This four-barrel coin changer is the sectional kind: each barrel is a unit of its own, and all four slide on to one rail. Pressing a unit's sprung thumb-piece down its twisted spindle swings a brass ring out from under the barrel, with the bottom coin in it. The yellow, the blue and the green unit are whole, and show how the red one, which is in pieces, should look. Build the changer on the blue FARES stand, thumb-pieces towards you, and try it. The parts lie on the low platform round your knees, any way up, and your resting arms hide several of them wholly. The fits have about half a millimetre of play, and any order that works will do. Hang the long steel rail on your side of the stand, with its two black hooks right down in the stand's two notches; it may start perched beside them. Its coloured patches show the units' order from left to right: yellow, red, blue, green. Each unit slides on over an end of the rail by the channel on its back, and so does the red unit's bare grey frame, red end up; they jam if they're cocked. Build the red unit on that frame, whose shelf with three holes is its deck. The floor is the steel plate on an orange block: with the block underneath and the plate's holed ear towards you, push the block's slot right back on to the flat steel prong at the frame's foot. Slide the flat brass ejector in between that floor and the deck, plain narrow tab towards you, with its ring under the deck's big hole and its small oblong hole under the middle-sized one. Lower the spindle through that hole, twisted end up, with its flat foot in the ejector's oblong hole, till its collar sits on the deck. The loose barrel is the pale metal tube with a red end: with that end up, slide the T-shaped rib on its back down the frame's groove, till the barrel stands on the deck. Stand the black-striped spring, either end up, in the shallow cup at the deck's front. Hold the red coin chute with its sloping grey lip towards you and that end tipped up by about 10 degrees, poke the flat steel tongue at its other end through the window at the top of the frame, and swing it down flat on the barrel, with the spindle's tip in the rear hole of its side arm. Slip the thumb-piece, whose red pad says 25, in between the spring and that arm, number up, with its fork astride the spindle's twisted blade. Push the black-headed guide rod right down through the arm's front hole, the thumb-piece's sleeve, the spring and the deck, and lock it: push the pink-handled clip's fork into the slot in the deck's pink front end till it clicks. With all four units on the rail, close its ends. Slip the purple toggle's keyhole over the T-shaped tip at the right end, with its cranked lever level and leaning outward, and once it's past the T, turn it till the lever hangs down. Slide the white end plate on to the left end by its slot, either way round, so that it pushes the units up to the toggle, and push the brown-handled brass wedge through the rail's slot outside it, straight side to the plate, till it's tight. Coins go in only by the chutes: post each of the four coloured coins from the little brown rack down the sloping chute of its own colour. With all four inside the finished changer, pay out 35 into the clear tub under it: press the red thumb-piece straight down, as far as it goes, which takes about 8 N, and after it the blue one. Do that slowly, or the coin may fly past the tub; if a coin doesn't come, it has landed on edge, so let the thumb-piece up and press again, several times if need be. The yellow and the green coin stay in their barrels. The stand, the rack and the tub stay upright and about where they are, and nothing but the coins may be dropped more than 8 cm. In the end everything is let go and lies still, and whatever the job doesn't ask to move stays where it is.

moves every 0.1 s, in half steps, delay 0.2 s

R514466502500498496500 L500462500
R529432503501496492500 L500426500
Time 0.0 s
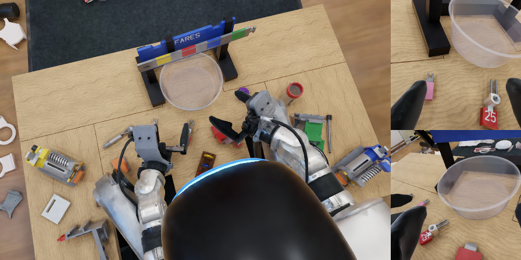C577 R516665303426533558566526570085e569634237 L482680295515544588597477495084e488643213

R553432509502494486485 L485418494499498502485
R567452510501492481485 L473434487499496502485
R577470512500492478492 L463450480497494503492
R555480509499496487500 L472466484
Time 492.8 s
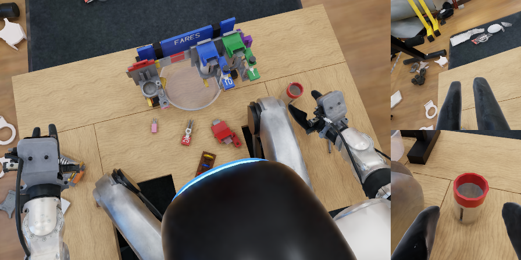C577 R565675310457548576588501548059e586622242 L431631282474529592591539513012e452620196

R504500500 L483478499506496507500
R504500500 L484480498504496506500
R504500500 L484480498504496506500
R505500498 L481478499504494506500
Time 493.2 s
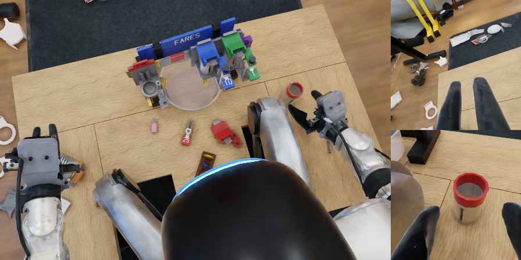C577 R565675310457548576588501548059e586622242 L431631282475529592591539513012e452620196

R505500498 L481480499504494506500
R504500500 L481478499506494507500
R504500500 L483476499506496507500
R504500500 L483476499506496507500
R505500498 L484478498506496507500
R505500498 L484478498506496507500
R500508511 L483478499506496507500
R494512519499500497500 L481478499504494506500
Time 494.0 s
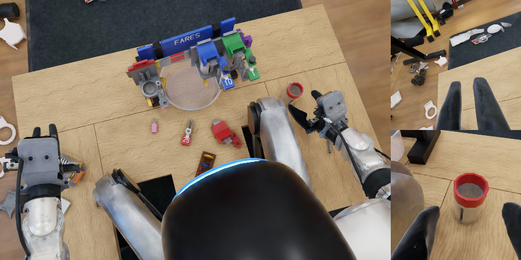C577 R565675310457548576587501548059e585622243 L431630282475529592591539513012e452620196

R494518519495502496500 L481480499504494506500
R498518506495500496500 L482480497504494506500
R498518504 L483478499506496507500
R498516506 L483476499506496507500
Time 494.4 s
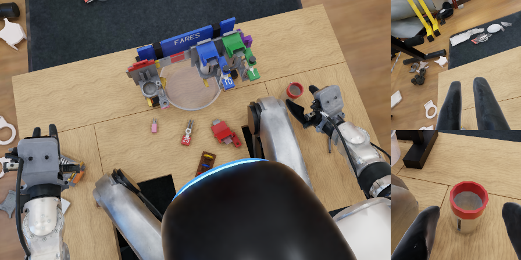C577 R564676314458549577588501547059e584624245 L431631282474529592591539513012e452620196

R494512508 L483478499506496507500
R497510503 L484478498506496507500
R497510503 L484478498506496507500
R495510507 L482480497504494506500
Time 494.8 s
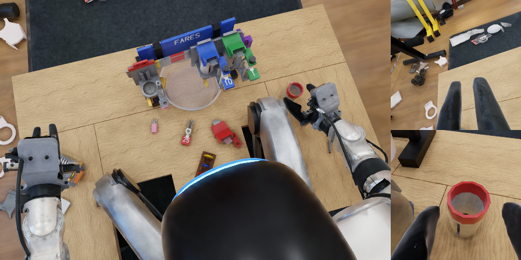C577 R564678316459549577588501547059e582625247 L431630282475529592591539513012e452620196

R494510508 L481480499504494506500
R497508503 L481480499504494506500
R499508497 L483478499506496507500
R500504496 L484478498506496507500
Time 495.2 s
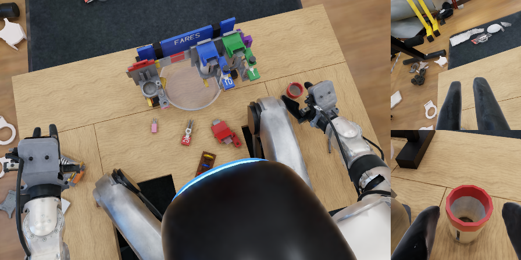C577 R563679318459549577588501547059e581626249 L431631282475529592591539513012e452621196

R497504497 L484478498506496507500
R497502497 L482480497504494506500
R499502497 L481480499504494506500
R497502497 L481478499504494506500
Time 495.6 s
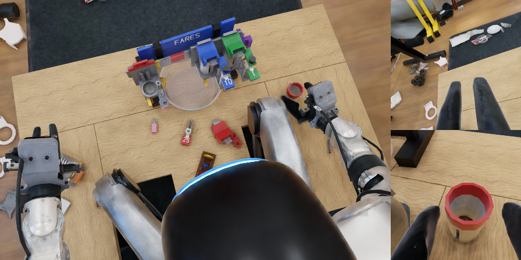C577 R563679317459549577588501547059e581626249 L431631282475529592591539513012e452621196

R497502497 L483478499506496507500
R497502497 L484478498506496507500
R497502497 L484476498506496507500
R497502497 L482480497504494506500
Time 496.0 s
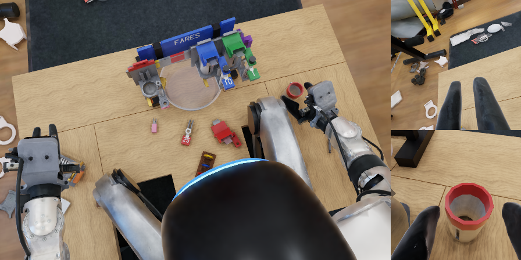C577 R563680317459549577588501547059e581626249 L431630282475529592591539513012e452621196

L481478499504494506500
L484478498504496506500
L483478499506496507500
L483476499506496507500
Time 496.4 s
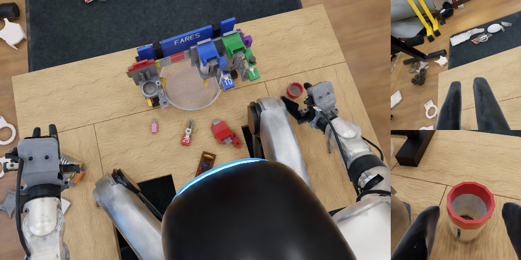C577 R563680317459550576588500547059e581626249 L431631282474530592591539513012e452621196

L483478499506496507500
L484480498504496506500
L484480498504496506500
L482480497504494506500
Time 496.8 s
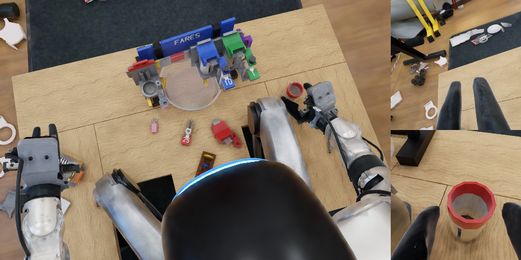C577 R563680317459550576588500547059e581626249 L431630282475529592591539513012e452621196

L481478499506494507500
L481478499506494507500
L484478498506496507500
L483478499506496507500
L483478499506496507500
L484480498504494506500
L482480497504494506500
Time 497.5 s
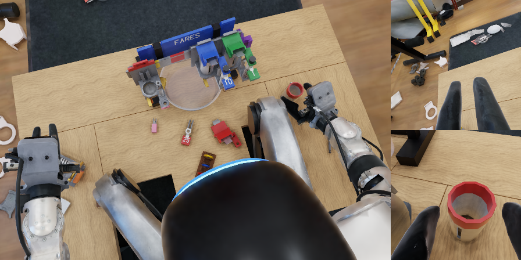C577 R563680317459550576588501547059e581626249 L431630282475529592591539513012e453621196

R500500500499500502460 L482480497504494506500
R500500500500500500460 L483478499506496507500
R502500501498500499460 L483478499506496507500
R502500501498502499463 L483478499506496507500
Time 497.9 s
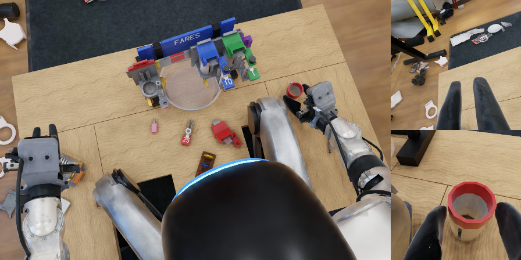C577 R562680317458550576588501548038e581626249 L431630282474529592591539513012e453621196

R502500501500500500463 L484480498504496506500
R502500501500500500463 L482480497504494506500
L484482498505496504500
L486486498503496503500
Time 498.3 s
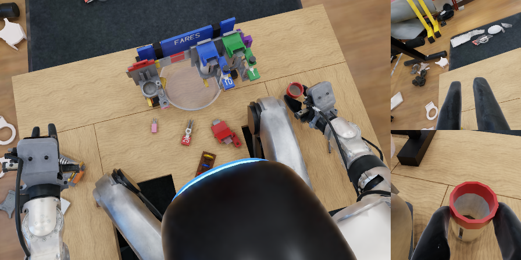C577 R562680317458550576588501548038e581626249 L431630282474528592591540513012e453621196

L487486499503496503500
L487486499503496503500
L487486499503496503500
L487486499503496503500
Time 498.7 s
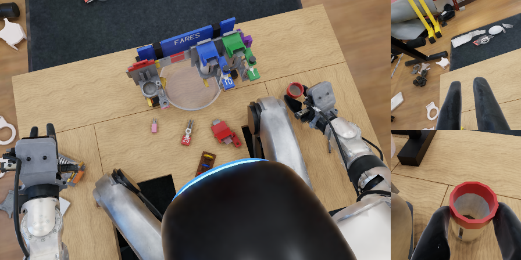C577 R562680317458550576588501548038e581626249 L431630282474528592591540514012e452621196

L487486499503496503500
L488486497503496503500
L487486499503496503500
L487486499503496503500
L490486498503496503500
L490486498503498503500
L490486498505498504500
L490486498505498504500
L487486499503496503500
